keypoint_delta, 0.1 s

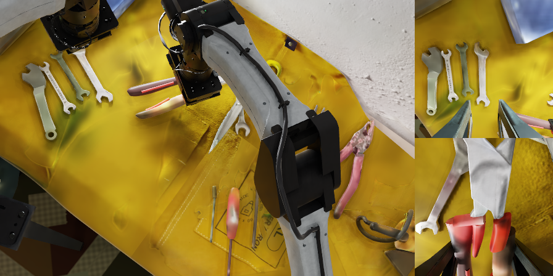R 81 809 333, -2 100 1, 37 2 -93, 57. L -114 716 373, -10 98 16, 85 0 52, 28. Camera 845, 14 95 27, 99 -14 0

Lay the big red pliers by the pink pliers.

R503454494516501459486498534 L500500500504501502496501498
